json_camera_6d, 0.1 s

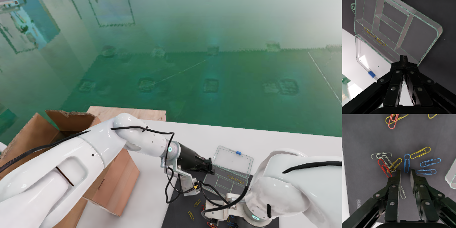R 221 364 574, 13 64 76, 20 -76 61, 15. L 160 222 680, 67 45 59, -74 38 56, 0. Camera 713, -12 -64 -76
{"right": {"position": [0.221, 0.364, 0.574], "rotation": [-0.972, -0.073, 0.222, 0.198, -0.764, 0.614], "gripper": 0.015}, "left": {"position": [0.160, 0.222, 0.680], "rotation": [-0.024, 0.812, -0.584, -0.741, 0.378, 0.555], "gripper": 0.000}}

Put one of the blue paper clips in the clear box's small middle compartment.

{"right": {"position": [0.220, 0.365, 0.578], "rotation": [-0.972, -0.081, 0.220, 0.203, -0.763, 0.614], "gripper": 0.008}, "left": {"position": [0.159, 0.223, 0.682], "rotation": [-0.025, 0.813, -0.582, -0.744, 0.374, 0.554], "gripper": 0.000}}
